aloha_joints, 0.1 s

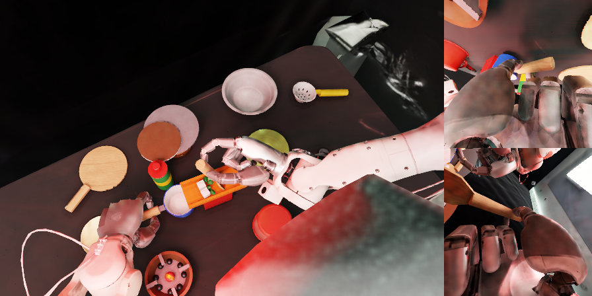R joints 72 -50 -16 106 -40 -47 29, 404 -3 218, 15 99 -4, -99 15 2, 17, tips -41 -84 195, -38 -107 195, -23 -78 100, -3 -80 92, 15 -86 82. L joints 54 -60 13 104 -108 3 -20, 422 146 59, 7 -31 -95, 100 -4 9, 15, tips -39 89 191, -40 115 194, -19 78 98, 0 79 92, 19 85 82. Camera 203 79 817, 34 -20 -92, -51 -86 0
[0.945, -1.042, 0.224, 1.822, -1.893, 0.044, -0.348, 0.16, -0.039, 0.089, 0.191, -0.040, 0.115, 0.194, -0.019, 0.078, 0.098, 0.000, 0.079, 0.092, 0.019, 0.085, 0.082, 1.254, -0.868, -0.274, 1.855, -0.693, -0.824, 0.500, 0.18, -0.041, -0.084, 0.195, -0.038, -0.107, 0.195, -0.023, -0.078, 0.100, -0.003, -0.080, 0.092, 0.015, -0.086, 0.082]

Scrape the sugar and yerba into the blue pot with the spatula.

[0.945, -1.042, 0.224, 1.822, -1.893, 0.045, -0.348, 0.00, -0.039, 0.088, 0.191, -0.040, 0.114, 0.194, -0.019, 0.078, 0.098, 0.001, 0.079, 0.092, 0.019, 0.085, 0.082, 1.208, -0.826, -0.223, 1.840, -0.742, -0.833, 0.442, 0.00, -0.041, -0.084, 0.195, -0.038, -0.107, 0.195, -0.023, -0.078, 0.100, -0.003, -0.080, 0.092, 0.015, -0.086, 0.082]
